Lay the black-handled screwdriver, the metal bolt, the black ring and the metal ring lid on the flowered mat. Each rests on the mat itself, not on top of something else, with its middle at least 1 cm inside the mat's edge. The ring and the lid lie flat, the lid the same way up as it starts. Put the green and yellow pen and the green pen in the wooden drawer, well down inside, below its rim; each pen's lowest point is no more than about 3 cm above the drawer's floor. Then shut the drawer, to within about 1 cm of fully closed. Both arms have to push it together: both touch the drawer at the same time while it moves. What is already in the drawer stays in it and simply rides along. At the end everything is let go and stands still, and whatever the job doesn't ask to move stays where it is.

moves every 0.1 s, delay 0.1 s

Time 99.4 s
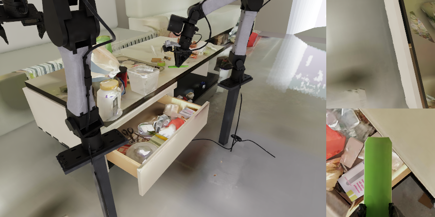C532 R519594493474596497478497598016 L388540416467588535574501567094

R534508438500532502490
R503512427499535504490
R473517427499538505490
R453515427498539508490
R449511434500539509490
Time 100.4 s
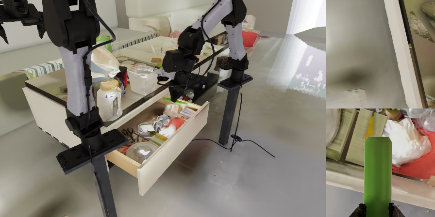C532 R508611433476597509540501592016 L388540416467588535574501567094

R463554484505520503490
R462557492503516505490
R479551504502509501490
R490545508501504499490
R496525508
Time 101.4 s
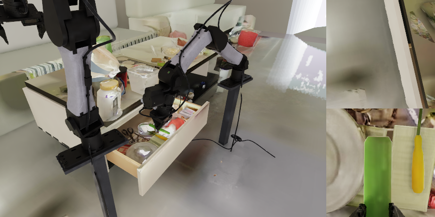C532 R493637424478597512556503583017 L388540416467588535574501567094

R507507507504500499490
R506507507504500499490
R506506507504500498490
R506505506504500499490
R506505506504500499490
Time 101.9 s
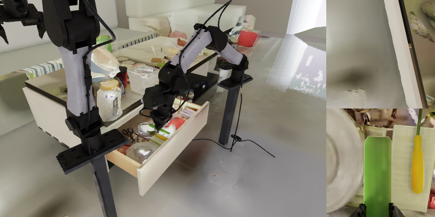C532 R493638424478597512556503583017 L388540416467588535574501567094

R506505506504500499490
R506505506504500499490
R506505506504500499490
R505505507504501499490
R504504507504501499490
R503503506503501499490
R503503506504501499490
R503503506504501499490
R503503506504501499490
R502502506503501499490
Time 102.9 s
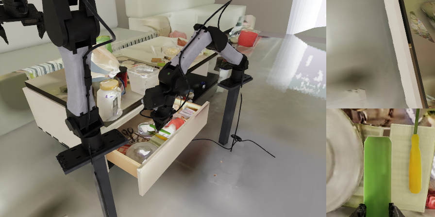C532 R494639425479597512556502583017 L388540416467588535574501567094

R502501506503501500490
R501500505
R502500504
R501500504
R501500504
R502500504
R502500504
R502500504
R502500504
R502500504
R502500504
R502500503
R502500502
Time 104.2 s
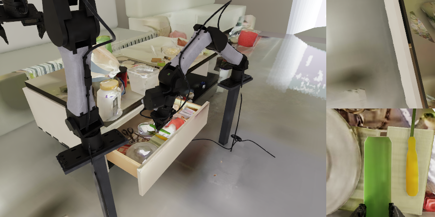C532 R494639425479597514557500582017 L388540416467588535574501567094

R502500501
hold
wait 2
R490503502501500502490
R478506504502500506490
R477521504501500506490
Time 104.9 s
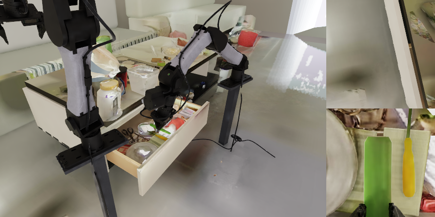C532 R494640426479596516557499582017 L388540416467588535574501567094

R477532501500500505490
R479532494496499504490
R481528486492498503490
R482517484491498504490
R482510483491498504490
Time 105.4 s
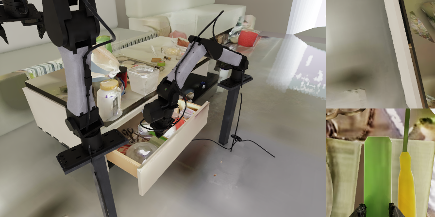C532 R494654429480596521558495581017 L388540416467588535574501567094

R488510488493498503490
R495514495495498500490
R496511496496498500490
R496509496496498499490
R496506496496499500490
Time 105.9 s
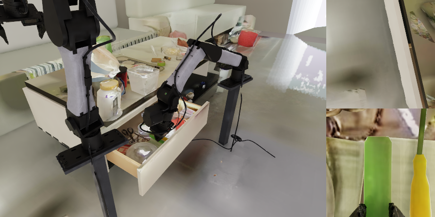C532 R493658429479596519558496582017 L388540416467588535574501567094

R495504495496499500490
R495503495496499500490
R495503495496499500490
R495503495496499500490
R495503495496499500490
R495503495496499500490
R494502496496499500490
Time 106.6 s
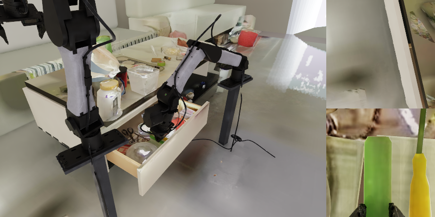C532 R493659429480596518557496582017 L388540416467588535574501567094

R494501496497499501490
R495499496
R496498496
R497498496
R498498496
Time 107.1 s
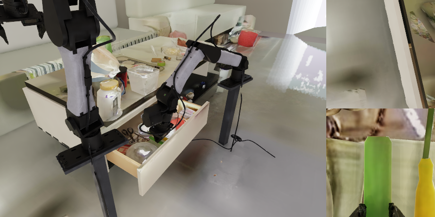C532 R492659428480597517557498582017 L388540416467588535574501567094

R498499497
R498498497
R498498497
R498499497
R498498497
R498498497
R498498497
R498498497
R498499497
R498498497499499500514 L512501505500505500460
R499498497499499500511 L524502509500509500460
R502475495499499500509 L549504518500519500460
R505451493 L569504524500526500460
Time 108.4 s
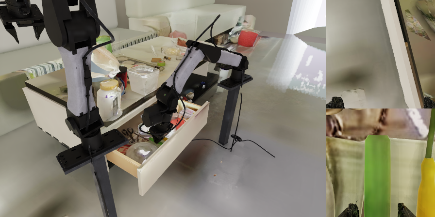C532 R492659428480597516557498582028 L391541418470588537578501563050

R509425492 L583504527500531500460
R510401493499502501500 L587506526500531499474
R521391497502497503500 L588513520498530498492
R536396504507492502500 L586519514498529499500
R564425515518478497500 L582525501497524502500
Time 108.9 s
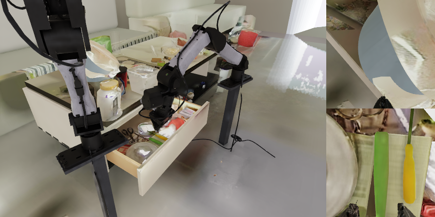C532 R494636427478597514556500583028 L427544430492588547598500517000

R580451521527465493500 L579528492498519506500
R586475521531456496500 L570533478500512510500
R581484517531451501500 L561537469501506512500
R573491518530450507500 L552541463503502514500
R563494515527450512500 L548541462504500514500
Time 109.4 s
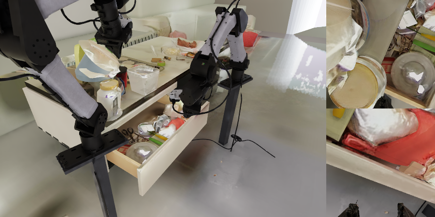C532 R527626433476591534512468594028 L463559421501592540597509477000

R550511519528451517500 L548542462506499515500
R541526523529450520500 L548543463507499515500
R528535522526451526500 L547549465508500516500
R520540520522450530500 L546553466509501515500
R503539520514460529500 L544559472511501514500
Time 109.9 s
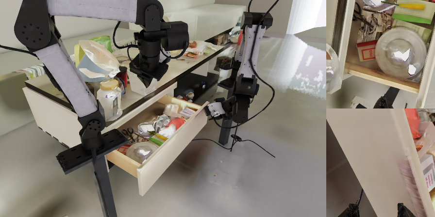C532 R552638446440570539463432563028 L488578402489590542587530460000

R490534517505469526500 L542566476512501514500
R476521507497483519500 L535575484515499516500
R471511501493492513500 L530580490517497517500
R478502491491497507500 L526582496519497518500
R488501489492498502500 L527581499521498516500
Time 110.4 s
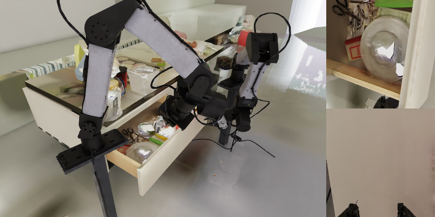C532 R551654457419553525460419542028 L503609391468579552573556460000

R496498492496497502500 L524580501521499516500
R499496497499497502500 L518580502522500517500
R500496500 L503571509518500514500
R500495502 L488560515515501513500
R500495503 L474532520511501510500
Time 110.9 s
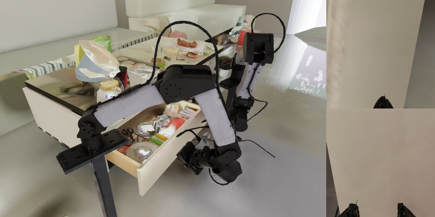C532 R548654454419554521460421547028 L513647389454561564562574473000

R500495504 L474516522508502506500
R500495504 L479503518507502505500
R500495504 L483497515506501506500
R500495504 L490494511505502505500
R500495504 L489493509504502506500
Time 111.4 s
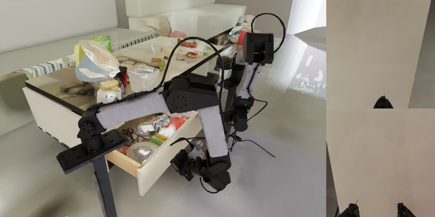C532 R548654454419554521459421546028 L509656393454558567561576477000

R500495502 L488492508504501507500
R500496500 L487491508504501508500
R499496498 L486491508504501508500
R499496498 L486490508504501508500
R499496498 L486490508504501508500
R499496497 L486490508504501508500
R499496497 L486491508504501508500
R499496498 L486490508504501508500
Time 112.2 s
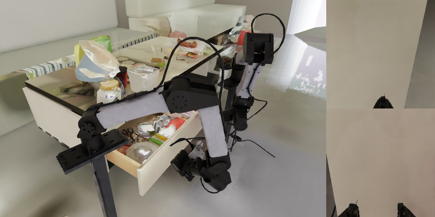C532 R549654456419554521459421545028 L509656393454558568561576477000

R499496498 L487491507504501508500
R499496498 L487491506503501508500
R499496498 L487491506503501508500
R499496497 L487491506503501508500
R499496498 L487491506503501508500
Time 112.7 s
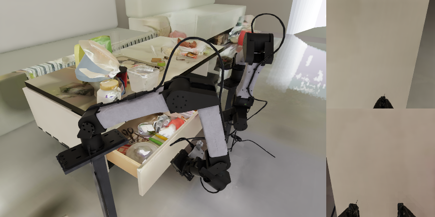C532 R549654456418554521459421545028 L509656393455557568561576477000

R500497498 L487492506503501508500
R500497498 L487492506503501508500
R500498497 L487492505503500508500
R500498498 L487492504502500508500
R500498498 L487492504502500508500
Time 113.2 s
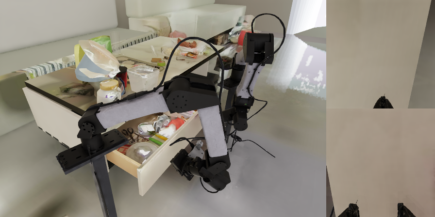C532 R549654456418553521460420545028 L509655394455557569561576477000

R500498498 L488493504502500507500
R500498498 L488493504502500507500
R500498498 L488493504502500507500
R500498498 L488493504502500507500
R499498498 L488493504502500507500
R499498499 L489494503502500507500
R499499499 L492496502502500505500
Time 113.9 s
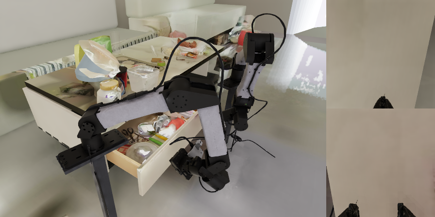C532 R549654455418553521460420545028 L507654394453555569558578478000

L495498501501500503500
L496500500
L497501500
L497501500
L497501500
L497501500
R489494499496503501473 L490501504501498502500
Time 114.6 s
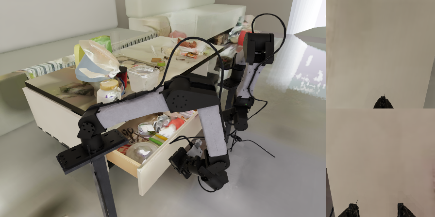C532 R549654455418553521460420545028 L506653395452553570557580478000

R478489499494505501473 L484501509500496501500
R473489503494505501490 L480501512500495501500
R473492505496504501500 L482502513500495499500
R480502511501502500500 L491503511500496495500
R484509517505501499500 L493502511500496494500
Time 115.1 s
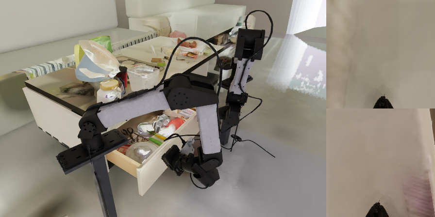C532 R542651458419553524464422551000 L498653398445550567553583482000

R478509521504503499500 L485500516500495495500
R473508526504505498500 L478498521499493496500
R469505527503506498500 L473498524499492496500
R467505526503505498500 L472498525499492497500
R463506519501504499500 L474498523499493497500
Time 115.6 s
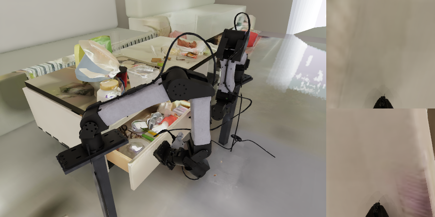C532 R531652467421552533470421553000 L488654405440550563557582488000

R458506512499504500500 L475498523499494497500
R458506511498504500500 L476498523499494496500
R458505513498503500500 L477498524499494496500
R458505514498503500500 L478499526499495496500
R458505515498503499500 L479499527499495496500
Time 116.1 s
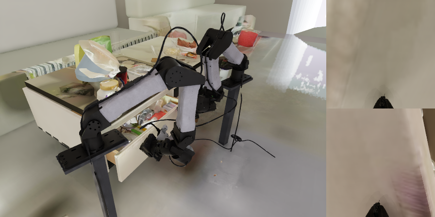C532 R517651477426551543477419554000 L473654414432550554557582495000

R464508516500503497500 L483499526500496495500
R471511517502503494500 L486499524501497495500
R475510511501501495500 L494499521502499495500
R478510507500500496500 L500499520502501494500
R479507504498499499500 L504499519502502494500
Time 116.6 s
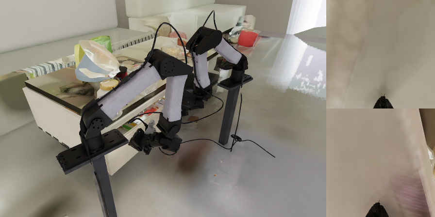C532 R505651486431551551480419555000 L460654420426550545555583499000

R477505503496498502500 L505499520503503493500
R487507504497497500500 L509499517503503494500
R495508506497498500500 L510498515504503494500
R496506507 L509498515505503495500
R495505506497500502500 L508497514505502496500
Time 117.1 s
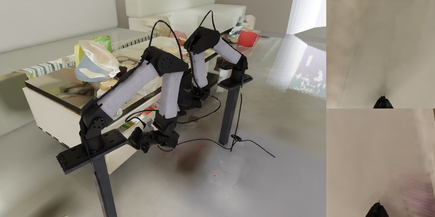C532 R504652486431553549476419554000 L459654422428552545557582497000

R495505507 L508497513505502496500
R495505507 L508497513505501496500
R495505507 L508497513505501496500
R495504506 L508497513505501496500
R495504506 L508497513505501496500
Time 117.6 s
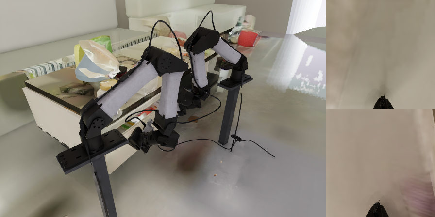C532 R504653486430553548476419554000 L459654422428552545557582497000

R495503506 L508497513505501496500
R494502505 L508497513505501496500
R494502505 L508497513505501496500
R494501505 L508497513505501496500
R494501505 L508497513505501496500
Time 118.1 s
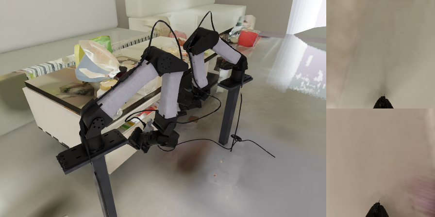C532 R504653487431554548475420554000 L459654422428552545557582497000

R494500505 L508497513505501496500
R494500505 L508497513505501496500
R494500505 L508497513505501496500
R494500505 L508497513505501496500
R494500505 L508497513505501496500
R503497498499502502540 L517493506505501496540
R512494492499502502540 L525490500505501496540
R527485484500503504534 L537481489505502499533
R536476475500504506508 L544475476503502501508
R537476467499501504500 L551478474503501498500
R534480471498502503500 L543481473501498497500
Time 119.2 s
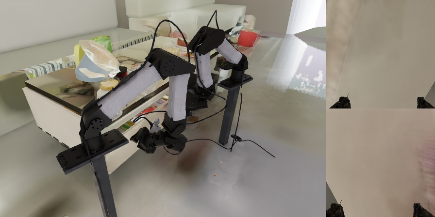C532 R513651481430554547475420554047 L470651419430551550558582497047

R522488489499504501500 L520486480499495498500
R515494500500505500500 L508490487499494498500
R508496503501504500500 L504494491499495498500
R504496500 L507497494499496497500
R502495497 L509498496499497496500
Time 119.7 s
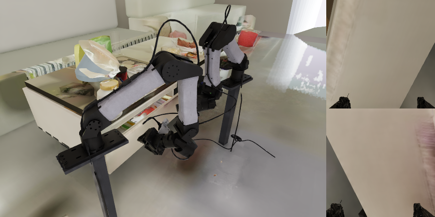C532 R520648477431553549478420556047 L475647414429549551556583499047

R500495495 L509499497499497495500
R500495495 L509500496499498495500
R500495494 L510500496499498495500
R500495494 L510500496499498495500
R500495494 L510500497499498495500
R499495494 L510500497499498495500
R499495494 L510500497499498495500
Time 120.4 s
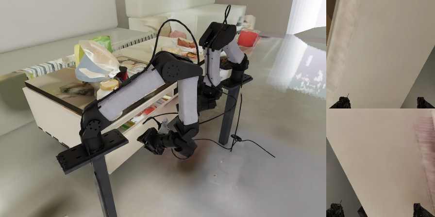C532 R520648478431553550478420556047 L475647414428549550556583500047

R499495494 L510500497499498495500
R499495494 L510500496499498495500
R498495494 L510500497499499496500
R498496494 L509499499499499496500
R498496494 L508498499500500497500
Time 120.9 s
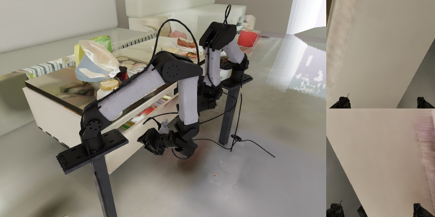C532 R520648478431553550478420555047 L476648413428550548557582500047

R498496494 L507498499500500497500
R498496494 L507498500500500497500
R498496494 L508498500500500497500
R498496494 L508498500500500497500
R498497495 L508498500500500497500
R498498497 L507497500500500497500
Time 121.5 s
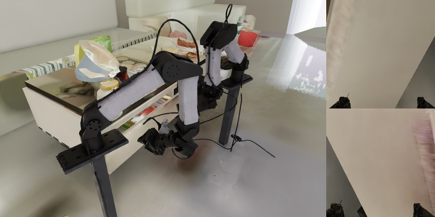C532 R520648477431553549478420555047 L476648413428550548557582500047

R498499498 L507498500
R498499498 L507498500
R498499498 L506498500
R498499498 L506498500
R498499498 L506498500
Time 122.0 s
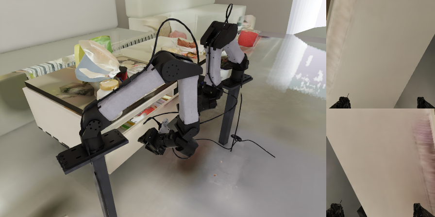C532 R521647477431553549478420555047 L476648413428551548558582500047

R498499498 L506498500
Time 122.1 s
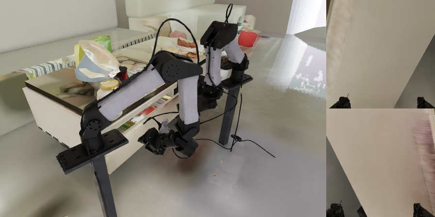C532 R521647477431553549478420555047 L476648413428551548558582500047

done
